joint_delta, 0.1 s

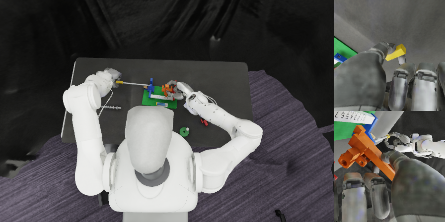R joints 57 -51 7 92 -65 -19 4, 473 -68 123, 10 86 -50, -99 13 3, 13, tips -36 -88 193, -34 -107 192, -17 -77 100, 3 -78 93, 23 -84 83. L joints 117 -10 -92 75 -34 -19 7, 551 239 66, 0 4 -100, 100 -5 0, 15, tips -42 83 194, -41 106 195, -20 75 101, 1 77 96, 18 80 85. Camera -9 -42 1240, 30 -2 -95, -2 -100 1

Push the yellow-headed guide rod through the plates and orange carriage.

R500500500500500500500487t500500500 L500503502501501500499485t500500500i500500500r500500500l500500500
